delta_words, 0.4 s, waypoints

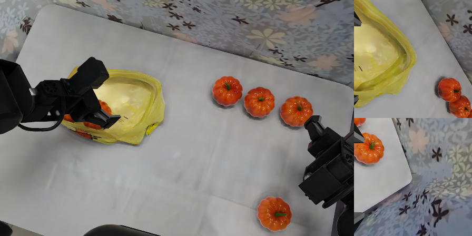R 365 676 144, 47 71 52, 74 0 -67, 95. L -172 732 239, 48 84 27, 48 0 -88, 95. Camera 850, 0 97 26, 100 0 0

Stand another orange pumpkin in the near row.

R right 0 tipaway 0 open 1 L left 60 down 23 near 16 tipnear 2 cw 1 tipleft 3 open 1
